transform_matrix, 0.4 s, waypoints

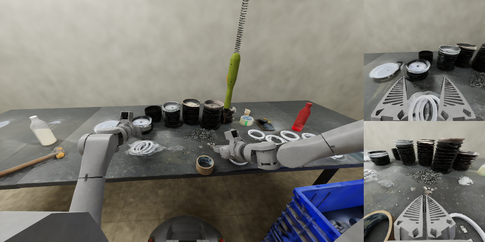R 363 -170 42, 76 28 -58, 34 -94 0, 7. L 436 278 144, 91 0 -42, 0 -100 -1, 118. Base. Camera -232 24 567, 87 0 -50, 0 -100 -1
right matrix: 0.546 0.344 0.764 0.363 0.204 -0.939 0.278 -0.170 0.812 0.004 -0.583 0.042; gripper: 0.007
left matrix: 0.422 0.001 0.907 0.436 -0.008 -1.000 0.005 0.278 0.907 -0.010 -0.422 0.144; gripper: 0.118
base: 0.000 0.000 0.000

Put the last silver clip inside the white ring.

right matrix: 0.666 0.358 0.654 0.320 0.252 -0.934 0.255 -0.247 0.702 -0.005 -0.712 0.042; gripper: 0.003
left matrix: 0.421 0.001 0.907 0.436 -0.009 -1.000 0.005 0.278 0.907 -0.010 -0.421 0.144; gripper: 0.119
